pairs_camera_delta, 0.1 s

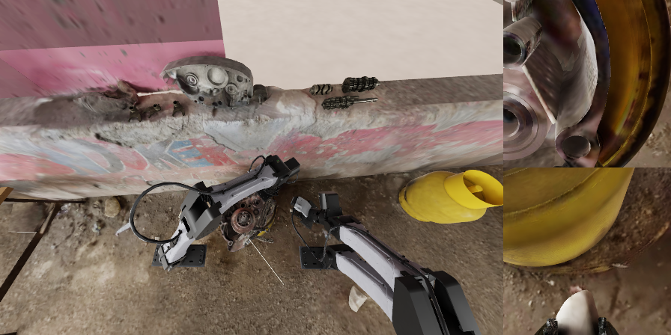R 201 206 710, -52 9 85, 49 -78 39, 19. L 64 120 677, -5 47 88, 78 -53 33, 6. Camera 979, 0 -44 -90

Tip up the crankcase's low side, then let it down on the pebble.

R: position x=-41 y=+6 z=-31 rotation rx=+1.6 ry=-6.0 rz=-3.2 grip=-4 | L: position x=-8 y=-10 z=-20 rotation rx=+2.3 ry=+0.6 rz=-1.8 grip=-6
